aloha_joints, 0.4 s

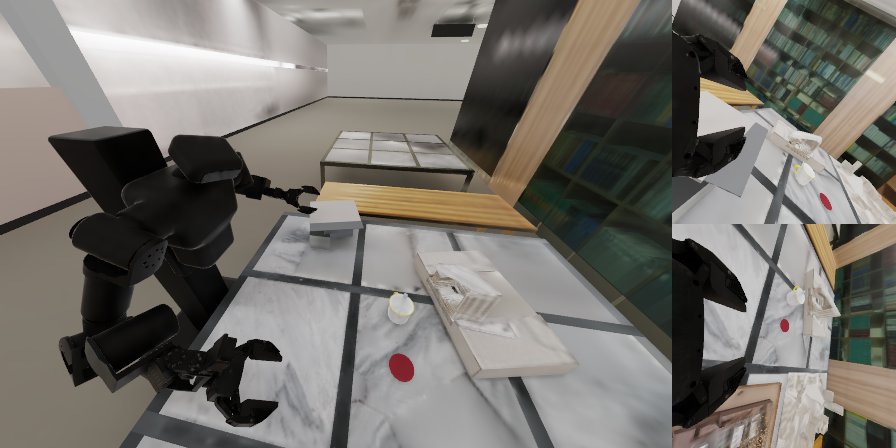R joints 23 -15 -32 -155 -9 74 38, 372 -324 244, 78 23 -58, 28 -96 -2, 82. L joints 72 13 41 -145 -12 -10 -1, 286 407 332, 99 6 -13, -7 -59 -81, 68. Camera 524 -476 856, -13 80 -59, 99 17 1
[1.256, 0.220, 0.717, -2.539, -0.203, -0.170, -0.011, 0.83, 0.398, -0.261, -0.557, -2.698, -0.159, 1.290, 0.669, 1.00]

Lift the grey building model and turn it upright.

[1.409, 0.201, 0.730, -2.407, -0.409, -0.369, 0.258, 0.77, 0.398, -0.261, -0.557, -2.698, -0.159, 1.290, 0.669, 1.00]
